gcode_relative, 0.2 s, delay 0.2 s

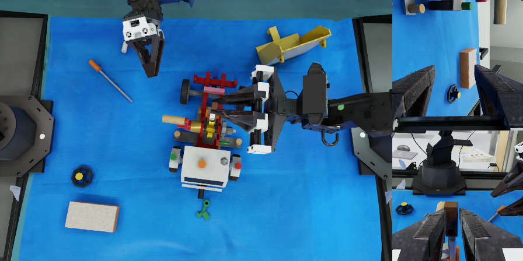R 13 -23 207, 7 100 3, 100 -7 6, 11. L 112 104 143, -87 -22 -44, -46 5 89, 38. Camera -136 20 657, 23 -1 -97, 1 -100 1

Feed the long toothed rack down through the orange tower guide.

T1 G91 G1 X0.6 Y0.1 Z-5.5 A-0.2 B-0.5 C0.1 S0.0
T2 G91 G1 X4.3 Y9.6 Z-2.0 A4.0 B-0.1 C3.9 S38.4
